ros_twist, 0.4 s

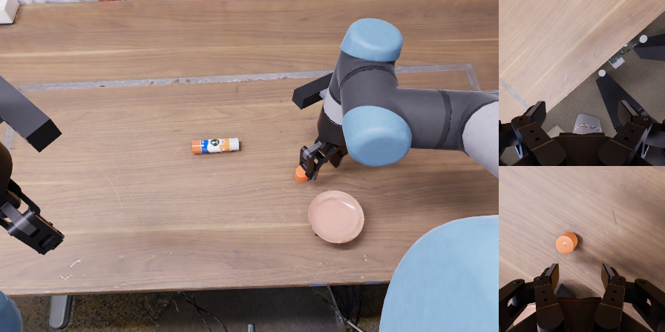R 499 -150 59, -15 9 -98, 51 -85 -16, 52. L 328 251 313, 1 2 -100, -68 -74 -2, 85. Camera 155 5 752, 45 -2 -89, -5 -100 -1

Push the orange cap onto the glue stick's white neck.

right_twist: {linear: {x: 0.005, y: 0.024, z: 0.004}, angular: {x: -0.04, y: -0.11, z: -0.02}}
right_gripper: {position: 0.052}
left_twist: {linear: {x: 0.000, y: 0.000, z: 0.000}, angular: {x: 0.00, y: 0.00, z: 0.00}}
left_gripper: {position: 0.085}
